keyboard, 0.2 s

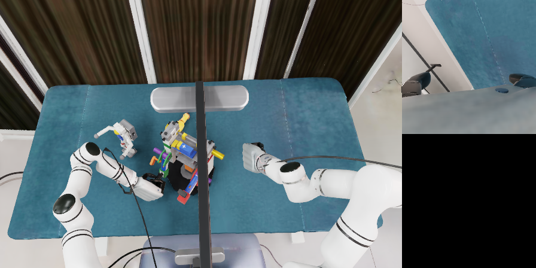R 224 981 451, 69 71 14, -69 60 41, 102, tips -15 70 143, -23 159 148, -24 69 86, -40 74 74, -55 78 62. L -176 1154 458, 24 65 73, 51 55 -66, 15, tips -13 98 114, 3 116 148, 10 72 83, 28 75 80, 45 79 71. Camera 1238, -1 87 49, 100 1 0

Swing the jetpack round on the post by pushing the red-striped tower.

R> z4 L> d1 r1 w1 x15
